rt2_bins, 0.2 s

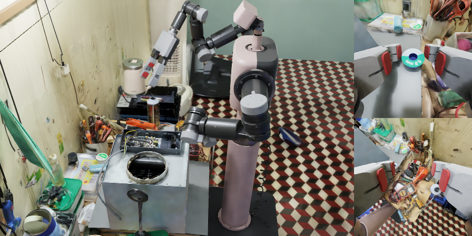R 514 -136 396, 43 38 -82, 51 -85 -13, 106. L 548 121 92, 83 7 -55, 12 -99 6, 69. Camera 123 1552 1344, 12 -82 -56, -99 -14 0

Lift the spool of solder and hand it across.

0 128 128 128 128 128 128 0 129 129 129 128 128 128 85
